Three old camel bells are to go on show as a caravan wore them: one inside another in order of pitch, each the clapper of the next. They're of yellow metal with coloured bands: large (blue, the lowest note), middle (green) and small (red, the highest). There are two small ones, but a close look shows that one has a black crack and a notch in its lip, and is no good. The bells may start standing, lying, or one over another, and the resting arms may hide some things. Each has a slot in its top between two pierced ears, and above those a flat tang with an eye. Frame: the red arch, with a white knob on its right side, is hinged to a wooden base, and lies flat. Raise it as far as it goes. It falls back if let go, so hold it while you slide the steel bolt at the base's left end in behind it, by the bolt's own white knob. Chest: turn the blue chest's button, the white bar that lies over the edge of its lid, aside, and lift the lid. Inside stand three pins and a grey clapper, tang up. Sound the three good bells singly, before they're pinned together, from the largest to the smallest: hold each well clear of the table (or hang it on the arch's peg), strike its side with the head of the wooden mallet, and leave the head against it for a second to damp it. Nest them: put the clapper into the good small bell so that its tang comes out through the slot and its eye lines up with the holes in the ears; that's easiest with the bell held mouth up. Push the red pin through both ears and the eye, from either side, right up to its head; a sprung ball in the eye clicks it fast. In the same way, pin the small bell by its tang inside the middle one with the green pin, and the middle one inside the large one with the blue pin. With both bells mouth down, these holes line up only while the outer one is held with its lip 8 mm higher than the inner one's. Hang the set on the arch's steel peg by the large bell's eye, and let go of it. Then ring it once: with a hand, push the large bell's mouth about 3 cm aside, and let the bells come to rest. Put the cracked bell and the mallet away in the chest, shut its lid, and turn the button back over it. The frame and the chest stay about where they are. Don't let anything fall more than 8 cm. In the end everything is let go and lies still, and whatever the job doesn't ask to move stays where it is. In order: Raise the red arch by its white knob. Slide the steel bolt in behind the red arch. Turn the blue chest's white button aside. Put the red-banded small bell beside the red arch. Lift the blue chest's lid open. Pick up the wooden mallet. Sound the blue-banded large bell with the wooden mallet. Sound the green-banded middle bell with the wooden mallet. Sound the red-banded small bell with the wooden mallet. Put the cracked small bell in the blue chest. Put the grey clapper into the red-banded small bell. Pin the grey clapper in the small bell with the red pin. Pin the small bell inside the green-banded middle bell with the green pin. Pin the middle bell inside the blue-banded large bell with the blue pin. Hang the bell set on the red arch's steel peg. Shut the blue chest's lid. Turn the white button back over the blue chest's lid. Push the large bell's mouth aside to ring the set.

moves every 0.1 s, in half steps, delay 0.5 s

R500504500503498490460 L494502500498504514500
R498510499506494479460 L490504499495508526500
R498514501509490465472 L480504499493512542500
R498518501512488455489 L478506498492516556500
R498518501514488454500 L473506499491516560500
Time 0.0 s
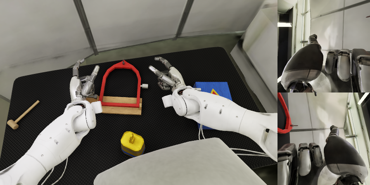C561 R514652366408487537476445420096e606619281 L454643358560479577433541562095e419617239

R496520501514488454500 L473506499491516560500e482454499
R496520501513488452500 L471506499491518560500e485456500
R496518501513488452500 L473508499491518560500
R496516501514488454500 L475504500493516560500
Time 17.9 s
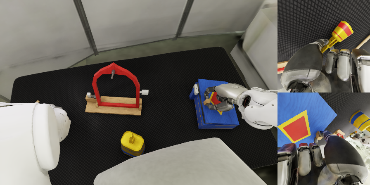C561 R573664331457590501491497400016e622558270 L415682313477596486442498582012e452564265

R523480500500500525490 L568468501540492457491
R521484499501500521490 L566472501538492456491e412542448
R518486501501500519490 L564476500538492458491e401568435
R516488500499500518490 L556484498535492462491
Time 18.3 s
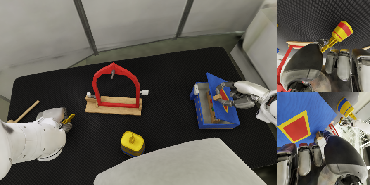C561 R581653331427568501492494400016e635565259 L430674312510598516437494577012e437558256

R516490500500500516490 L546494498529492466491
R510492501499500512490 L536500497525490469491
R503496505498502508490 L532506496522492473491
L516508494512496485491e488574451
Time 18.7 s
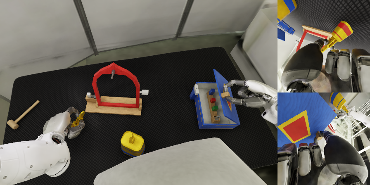C561 R585650331418557501494493400016e638570256 L444669313535584541432493573012e422564246

L500508494e496522482
hold
hold
hold
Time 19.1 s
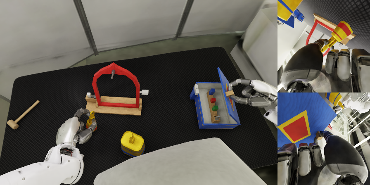C561 R588648332412547501494492401016e641577251 L456667313553559561427495568012e405588227

R500500500500500500540 L506504500503498497491
R500500500500500500540 L515510500508496494491
R515492500490498491540 L522522495511494490491
R527486499477496484540 L528528495513494489491
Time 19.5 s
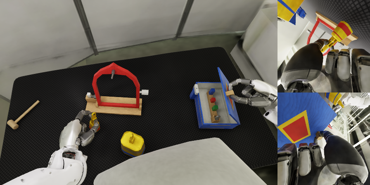C561 R588648332412547501494491401016e641577251 L456667312554557562426496567012e404598222

R492474529492488477537 L530528495514494487491
R456468557507480473519e472478542 L530528495514494487491
R434476561512476464505e457466561 L522520495509496490491
R421490556512472454500 L516516494504498493491
R433498542510474447500 L506504500e513528481
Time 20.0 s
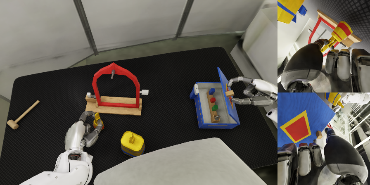C561 R591646332415552496495483402073e639573254 L461670312555548569424495564012e406609217

R445506529507478442500 Le509520480
R458508518509480442500e433450536
R464512511511480441500e433454528
R475514508513482441500
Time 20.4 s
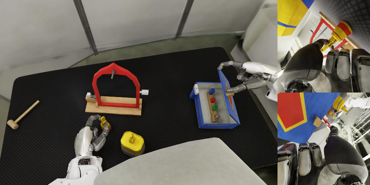C561 R578641345433574487508490401092e630563263 L465675311556539574421496561012e411623210

R482512506515482442500 Le511518480
R488510505519482445500 Le513522472
R494508509520482445500 L501504496
R498502514522480446500
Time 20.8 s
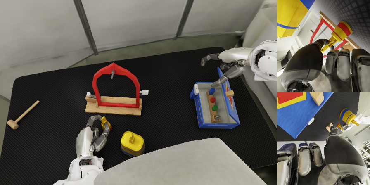C561 R569644349474596486518491402092e615552273 L465675311556538574421496561012e412626207

R502498515522478446500
R507492522526478449500 Le516524471
R510486532528476449500 Le518526470
R519496532524478457500 L501504498
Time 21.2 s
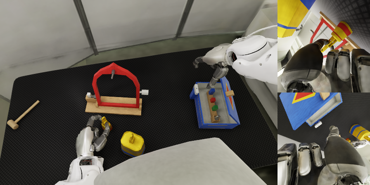C561 R567646351512599497526494404092e600544277 L466675311556538574421496562012e413628205

R526508527519482466500
R536520513510490484500
R545528503 Le517522474
R558500501496500507500 Le519524474
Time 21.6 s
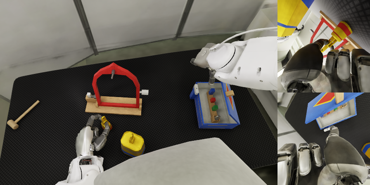C561 R569645356552582523542499409092e583540279 L466675311556538574421496562012e415630203

R564472500492500514500
R568466501489500518500
R570472502489500518500
R574480501491500518500 Le518518478
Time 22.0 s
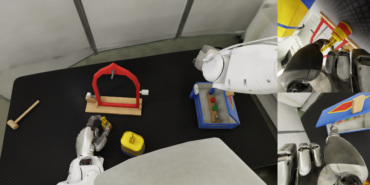C561 R576649360561571535549501413092e579541280 L466675312556538574421496562012e416631201

R576486501491500518500 Le520520478
R572496500489500518500 L501504498
R572504500489500518500
R550508499493500513500
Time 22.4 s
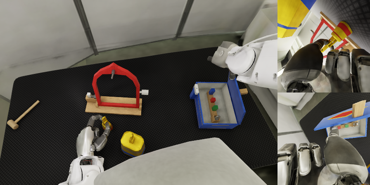C561 R591643360552580529549500413092e590540277 L465675311556538574421496561012e417633199

R532508498496500507500e509510504
R513504499e497502505 Le514514485
Le514512487
hold
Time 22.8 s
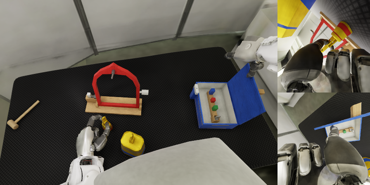C561 R607641361540589523548500413092e601541274 L466675311556538574421496562012e419635197

hold
hold
hold
hold
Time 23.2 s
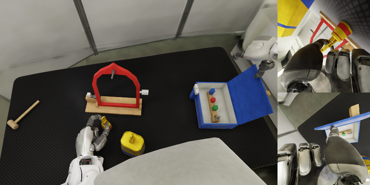C561 R611642361537590521548501412092e604543274 L466675311556538574421496562012e420636195

hold
hold
L500500500500500500521
L500500500500500500521
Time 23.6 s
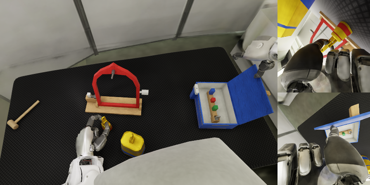C561 R611642360537590521548501412092e604543274 L465675311556538574421496561012e421636195

L500500500500500500514
hold
hold
hold
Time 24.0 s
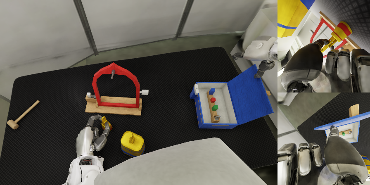C561 R611642360537590521548500412092e604543274 L465675312556538574421496561013e421637195

hold
hold
hold
L488492484
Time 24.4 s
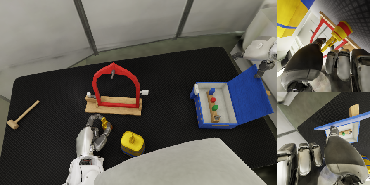C561 R611642360537590521548500412092e604543274 L465675312556538574421496561027e420635194

L477484469
L437486471494496509500
L402490479487494517500
L381500498479492525500
L370510514475490531500
L368508521475490531500
L369508519476490529500
L371508520476490529500
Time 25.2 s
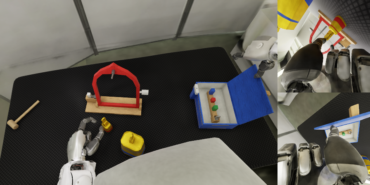C561 R611642360537590521548500412092e604543274 L453672306552545573420494560027e414628191

L371508520475492531500
L370508522477492531500
L372508522476490529500
L373508520476490529500
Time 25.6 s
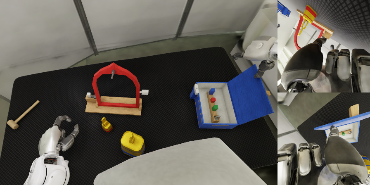C561 R611642360537590521548500412092e604543274 L426675310534568565418487556027e407618192

L375508521476490529500
L380508522478492527500
L385506522478492527500
L419504516485494519500
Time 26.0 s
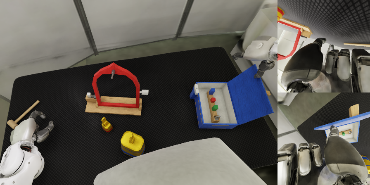C561 R611642360537590521548500412092e604543274 L397677314512585552419479554027e406615197

L451502512491496512500
L478502507495498505500
L497498503
hold
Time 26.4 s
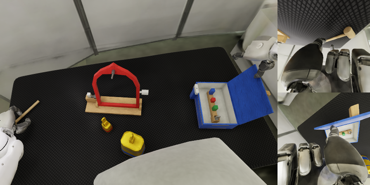C561 R611642360537590521548500412092e604543274 L370680318489593535421470553027e407617207

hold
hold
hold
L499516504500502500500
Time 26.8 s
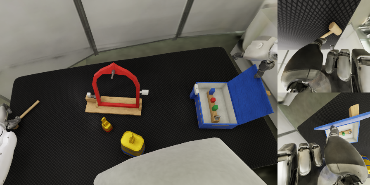C561 R611642360537590521548500412092e604543274 L364680320484594531421469553027e408618213

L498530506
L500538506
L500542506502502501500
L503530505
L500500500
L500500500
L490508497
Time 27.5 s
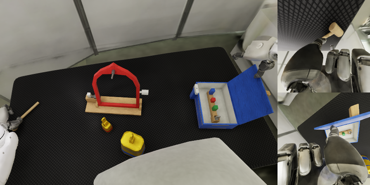C561 R611642360537590521548500412092e604543274 L363685320484594531421469553027e409619215

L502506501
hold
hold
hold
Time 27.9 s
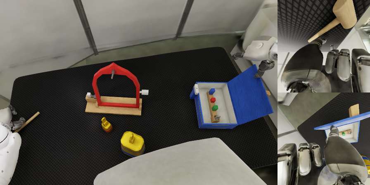C561 R611642360537590521548500412092e604543274 L362687320484593532422468554027e411621216

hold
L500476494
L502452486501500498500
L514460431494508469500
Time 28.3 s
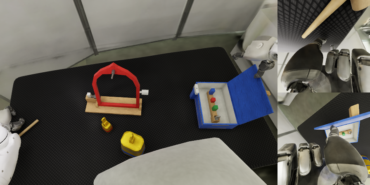C561 R611642360537590521548500412092e604543274 L363688321485594532422469554027e410620215

L527476381488516443500
L513488396489512456500
L508494436495508472500
L508500471498506485500
L500500492
hold
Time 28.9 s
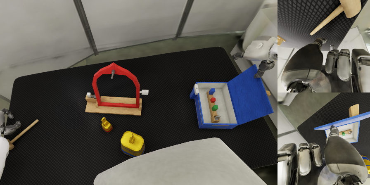C561 R611642360537590521548500412092e604543274 L367680307508595529421489560027e405614205

hold
hold
hold
L501518498
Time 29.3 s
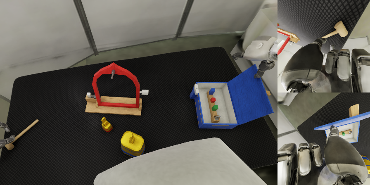C561 R611642360537590521548500412092e604543274 L368679299521594526423500563027e403608198

L501534498502502501500
L502546501
L502552501
L504538501
L504520501
L499508502
hold
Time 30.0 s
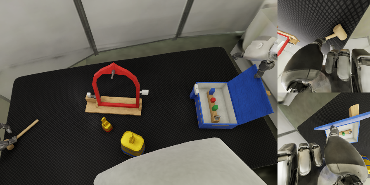C561 R611642360537590521548500412092e604543274 L368685299521594526423500564027e403610199

hold
hold
hold
R492488500500500500460 L500500500501502498471
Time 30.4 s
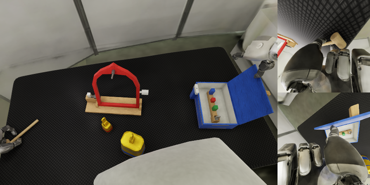C561 R611642360537590521548500412092e604543274 L368691299521594526423500564027e405614201

R484478500500500500460 L500500500501502498471
R464468495498500501469 L500500500500500500494
R449460491495502503486 L500500500500500500494
R434466483492504506500 L500480500500500500494
R422478473490504508500e459470489 L500460500
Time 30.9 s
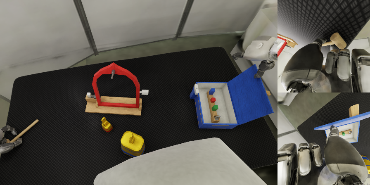C561 R610641360537590521548500413070e604542274 L368691299522594526424500564009e405614201

R421480471488504507500e455472490 L526444503501502496494
R423478472488504507500 L556434506500506494494
R420476473487506509500 L582444509498508491494
R420476473487506509500 L602456512499508489494
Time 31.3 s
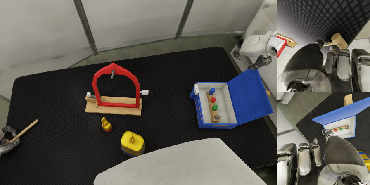C561 R602635359536592518547499412036e601538271 L368690299522594526424500564009e405613201

R421476471487504509500 L612462513499510487494
R423476472488504507500 L612462515499510487494
R423476472488506507500e466484489 L610462514499510487494
R421476471487506509500e465486491 L612460515499510487494
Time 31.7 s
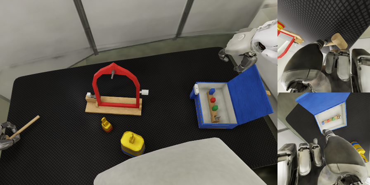C561 R584630353530595508545494411036e594533269 L377678300526593525426502567009e402607196

R421478471487504509500 L611460517499510487494
R421480471485504509500 L611460517500510485494
R421482471486504507500 L611460517500510485494e501506521
R419486470488504507500 L613460517501510488494e501510527
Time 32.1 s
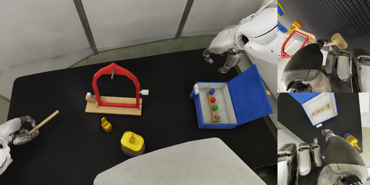C561 R564624346523597497541487410036e588530266 L405668304537590522432510573009e401603194

R419490470487506509500 L613458519501510488494
R421494471487506509500e493506511 L615460518500510485494
R421500471488506507500e495512517 L616460516499510487494
R421504471487506509500 L611460517499510487494
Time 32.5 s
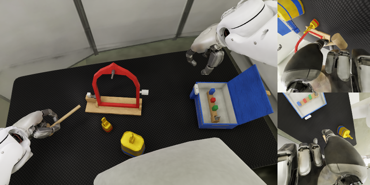C561 R547620339516598486539480410036e582528265 L429660307548586518439518577009e402605196

R423510472487506509500 L609460516501512488494e502484563
R427514473488506507500 L608462516501512488494e490432576
R449512481491502504500e500520525 L603456519501508488494
R470508490495502503500e515518522 L607458518501510488494
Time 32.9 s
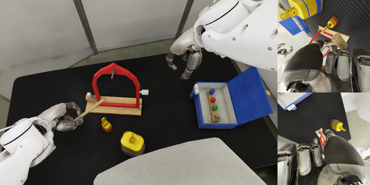C561 R529618333509597476537474411036e578529267 L453651311556581514446523581009e403607204

R486504496 L607458518501510490494
L605458517501510490494e528446582
L575468513502508492494
Re514508508 L547482508502504494494
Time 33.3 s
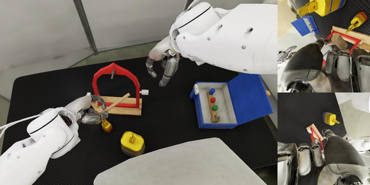C561 R515620328503595468536469412036e574531270 L474645313564576510454528584009e404604217

Re514508508 L521492506
L506496502e502484507
Le501484504
L501496502
